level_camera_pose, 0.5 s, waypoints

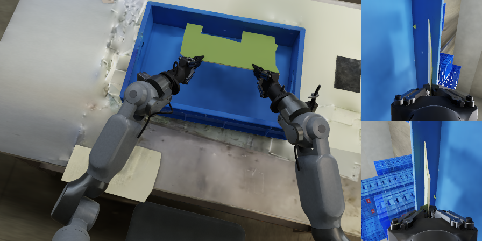R 237 961 522, -34 39 86, -9 90 -44, 4. L 71 960 553, 61 39 69, 9 -90 44, 4. Camera 1137, 0 94 33, 100 0 0
R559740381466539586491590456004 L518740388561539569509410544004

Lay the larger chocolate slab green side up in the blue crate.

R560755383466539585491589455000 L518755391561541568509411545000
